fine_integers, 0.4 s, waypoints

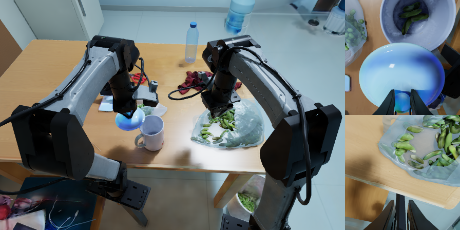R 285 -19 188, -1 0 -100, 63 -78 0, 15. L 199 253 187, 1 0 -100, -88 -47 -1, 17. Camera -124 -6 698, 57 19 -80, 32 -95 0
28518,-1868,18793,-29628,-10442,95,1505,19919,25289,18655,-26858,16138,-123,1711

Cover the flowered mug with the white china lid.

28517,-1869,18795,-29622,-10440,79,1584,19107,23904,18617,-26950,16051,106,384
